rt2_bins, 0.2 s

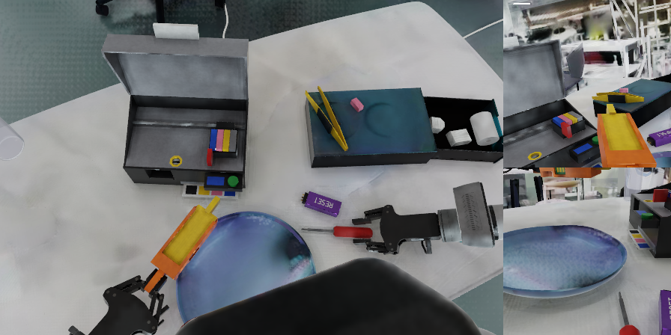R 212 -252 19, 35 81 -47, 92 -40 0, 34. L 226 114 153, 59 -76 -27, -81 -58 -12, 10. Camera 101 10 725, 40 -14 -91, -34 -94 0

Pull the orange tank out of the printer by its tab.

0 128 128 129 128 128 128 114 128 128 128 128 128 128 255
